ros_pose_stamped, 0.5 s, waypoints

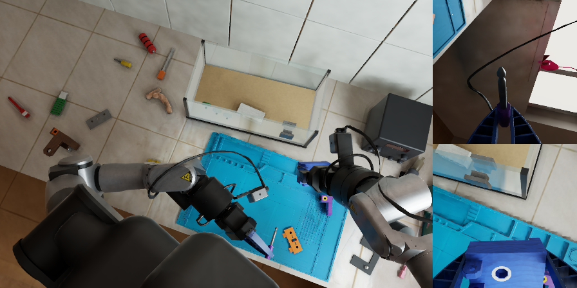R 428 -61 159, 23 40 -89, 67 -72 -15, 78. L 192 -92 132, -7 -98 -18, 15 -19 97, 11. Camera 127 12 1055, 21 17 -96, 64 -77 0
right_pose: {position: {x: 0.4280, y: -0.0606, z: 0.1594}, orientation: {x: -0.911, y: -0.339, z: -0.180, w: 0.150}}
right_gripper: {position: 0.0779}
left_pose: {position: {x: 0.1917, y: -0.0916, z: 0.1324}, orientation: {x: 0.768, y: 0.035, z: -0.073, w: 0.635}}
left_gripper: {position: 0.0113}

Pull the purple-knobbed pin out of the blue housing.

right_pose: {position: {x: 0.5217, y: -0.0225, z: 0.2312}, orientation: {x: -0.709, y: -0.536, z: -0.445, w: 0.106}}
right_gripper: {position: 0.0370}
left_pose: {position: {x: 0.1917, y: -0.0916, z: 0.1325}, orientation: {x: 0.768, y: 0.034, z: -0.073, w: 0.635}}
left_gripper: {position: 0.0000}
